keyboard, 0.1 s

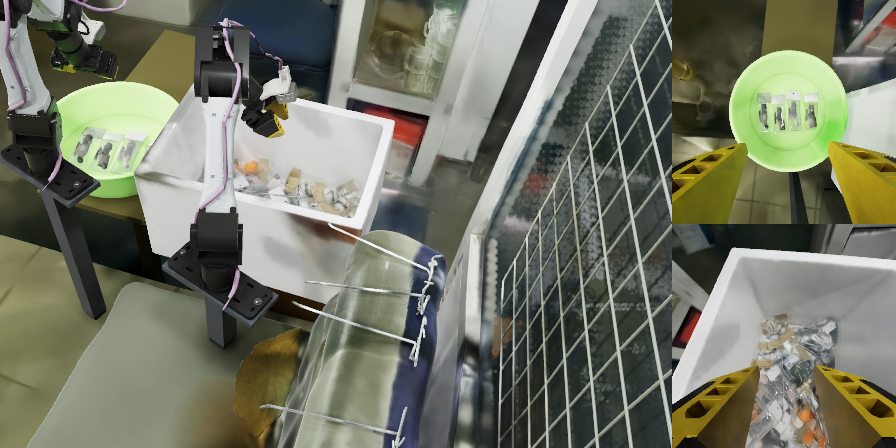R -15 943 1087, 71 70 -7, -10 0 -99, 54. L -475 952 1224, 6 89 45, 99 0 -12, 80. Camera 1300, 9 76 64, 99 -12 0

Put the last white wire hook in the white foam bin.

R> f1
